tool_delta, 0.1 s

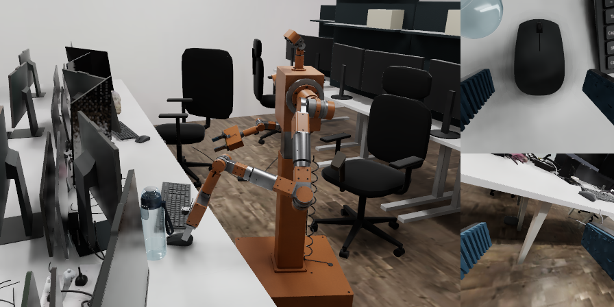R -88 809 2365, -93 36 -5, -17 -31 93, 88. L -158 811 1388, -41 91 4, 10 0 100, 88. Base. Camera 867, 0 34 94, 100 0 0

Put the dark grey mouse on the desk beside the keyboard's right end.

R500500500500500500500 L500500512 B500500500
